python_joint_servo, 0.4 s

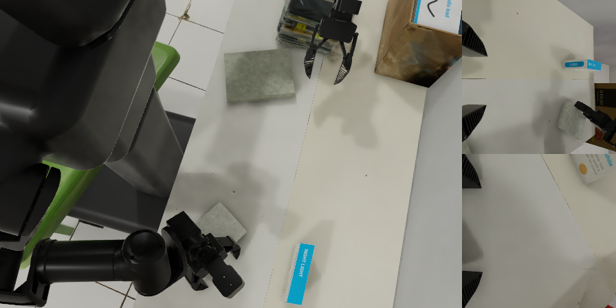R joints 24 -21 8 -120 -75 38 -69, 278 -258 4, 33 -20 -92, -52 -85 0, 91. L joints -31 64 -55 -78 32 -18 -62, 395 250 131, 2 -81 -58, -100 0 -3, 59. Camera 297 -231 969, -8 27 -96, 96 28 0
right.servo_j([0.412, -0.374, 0.138, -2.103, -1.316, 0.656, -1.198])
right.gripper.move(0.091)
left.servo_j([-0.535, 1.113, -0.955, -1.361, 0.550, -0.321, -1.087])
left.gripper.move(0.059)

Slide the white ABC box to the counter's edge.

right.servo_j([0.560, -0.371, 0.171, -2.192, -1.241, 0.593, -1.167])
left.gripper.move(0.060)
